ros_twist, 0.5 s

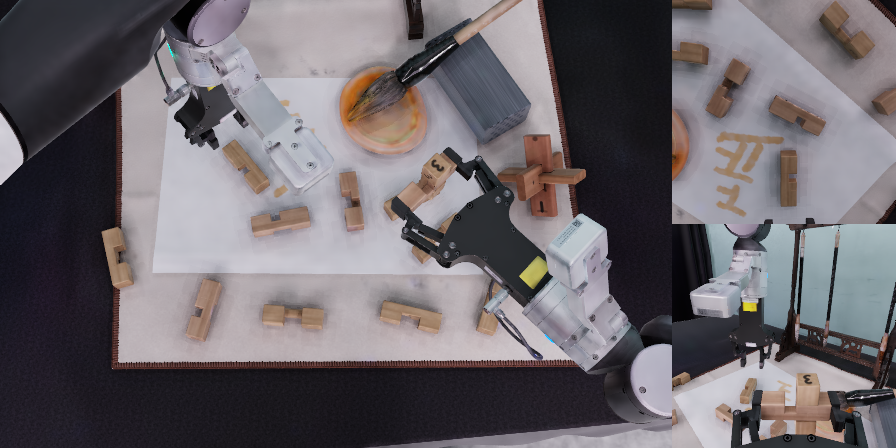R 409 -84 142, 73 68 1, 68 -73 1, 61. L 513 118 71, -1 4 -100, -62 79 4, 32. Camera 143 -5 860, 31 1 -95, -3 -100 -2

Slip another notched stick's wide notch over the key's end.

right_twist: {linear: {x: 0.000, y: 0.000, z: 0.000}, angular: {x: 0.00, y: 0.00, z: 0.00}}
right_gripper: {position: 0.019}
left_twist: {linear: {x: -0.003, y: 0.004, z: -0.078}, angular: {x: 0.00, y: -0.02, z: -0.05}}
left_gripper: {position: 0.032}
